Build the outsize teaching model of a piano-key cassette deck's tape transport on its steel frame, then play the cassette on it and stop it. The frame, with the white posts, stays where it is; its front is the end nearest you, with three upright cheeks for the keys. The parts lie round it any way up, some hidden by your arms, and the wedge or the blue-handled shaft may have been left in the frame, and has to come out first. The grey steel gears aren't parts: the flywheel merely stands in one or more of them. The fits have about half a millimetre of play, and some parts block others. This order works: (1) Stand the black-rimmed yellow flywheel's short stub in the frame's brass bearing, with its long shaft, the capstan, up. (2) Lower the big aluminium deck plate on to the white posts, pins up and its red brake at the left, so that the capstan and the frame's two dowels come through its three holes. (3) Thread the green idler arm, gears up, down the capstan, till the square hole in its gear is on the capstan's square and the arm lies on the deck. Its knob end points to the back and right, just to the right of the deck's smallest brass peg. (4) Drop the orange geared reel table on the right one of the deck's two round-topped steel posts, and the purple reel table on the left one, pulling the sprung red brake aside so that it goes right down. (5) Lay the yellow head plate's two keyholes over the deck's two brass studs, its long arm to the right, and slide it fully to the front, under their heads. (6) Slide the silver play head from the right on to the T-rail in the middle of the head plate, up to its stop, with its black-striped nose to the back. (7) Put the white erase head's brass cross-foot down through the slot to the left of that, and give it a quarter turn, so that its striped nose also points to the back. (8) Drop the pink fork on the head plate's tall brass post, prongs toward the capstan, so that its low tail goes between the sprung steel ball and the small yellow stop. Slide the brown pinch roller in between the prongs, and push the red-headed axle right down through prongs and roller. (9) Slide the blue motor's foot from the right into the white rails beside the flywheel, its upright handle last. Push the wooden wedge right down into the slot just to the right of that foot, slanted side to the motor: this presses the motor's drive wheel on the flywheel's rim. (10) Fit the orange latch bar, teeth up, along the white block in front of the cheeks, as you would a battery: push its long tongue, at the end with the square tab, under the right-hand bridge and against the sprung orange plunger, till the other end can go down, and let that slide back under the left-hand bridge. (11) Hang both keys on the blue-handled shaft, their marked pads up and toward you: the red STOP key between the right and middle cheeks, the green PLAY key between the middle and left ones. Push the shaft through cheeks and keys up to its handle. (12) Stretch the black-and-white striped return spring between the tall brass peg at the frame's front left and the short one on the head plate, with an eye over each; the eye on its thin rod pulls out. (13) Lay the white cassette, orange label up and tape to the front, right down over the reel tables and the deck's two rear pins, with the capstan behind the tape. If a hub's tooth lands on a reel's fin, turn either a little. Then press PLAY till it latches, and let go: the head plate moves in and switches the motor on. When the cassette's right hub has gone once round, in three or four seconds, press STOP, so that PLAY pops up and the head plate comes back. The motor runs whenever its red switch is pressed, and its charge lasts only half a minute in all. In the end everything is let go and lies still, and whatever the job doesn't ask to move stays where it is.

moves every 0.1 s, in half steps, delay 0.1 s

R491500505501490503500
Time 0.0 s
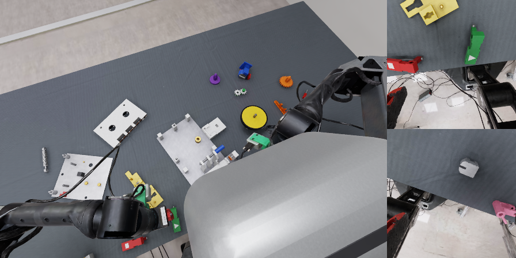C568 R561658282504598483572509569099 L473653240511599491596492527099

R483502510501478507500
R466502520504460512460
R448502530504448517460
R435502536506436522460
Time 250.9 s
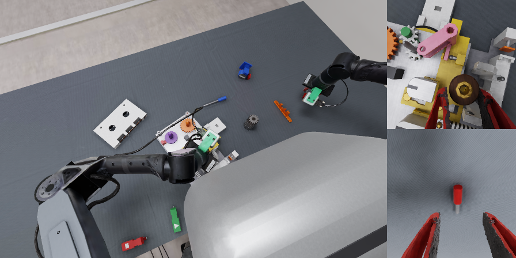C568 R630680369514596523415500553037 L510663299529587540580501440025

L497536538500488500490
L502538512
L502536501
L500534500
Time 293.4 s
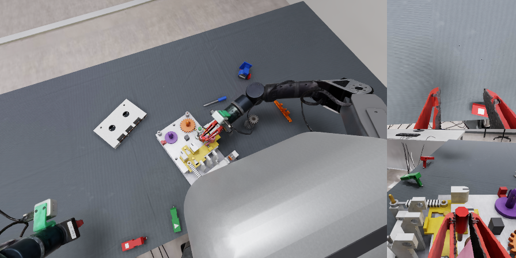C568 R509659306424526440438501579011 L416652239500597526592490538036

R498474516
R493482532
R493494532
R492498525
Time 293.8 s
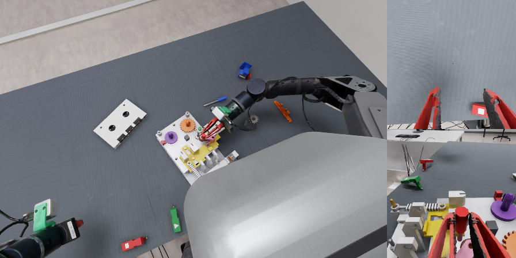C568 R509656309424526441439502579011 L416652239500597526592490538036

R494498510
R495496502
R497496501
hold
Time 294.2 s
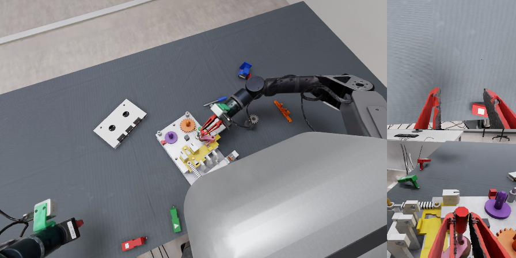C568 R508656311424526441439501579011 L416652239500597526592490538036

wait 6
R500502500
R500506500
R499510502
R500512500
R501512498
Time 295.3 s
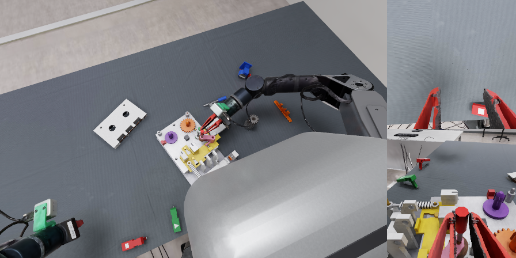C568 R507656311424527441439500579011 L416652239500597526592490538036

R501514498
R501516498
R502516496
R501514498
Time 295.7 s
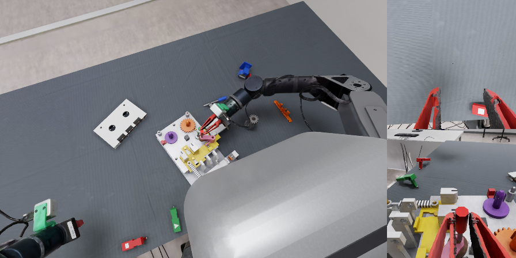C568 R507657311424526440438500579011 L416652239500597526592490538036

R501510498
R501508498
R501506498
R501506498
R501508498
R500506500
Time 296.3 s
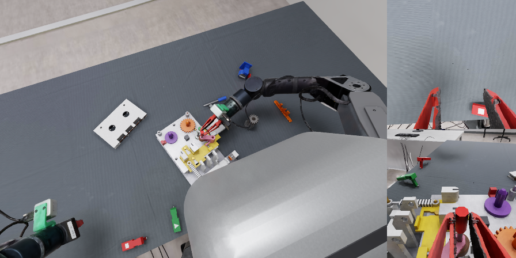C568 R508658311424526440438501579011 L416652239500597526592490538036

hold
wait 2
R500504500
R500510500
R500514500
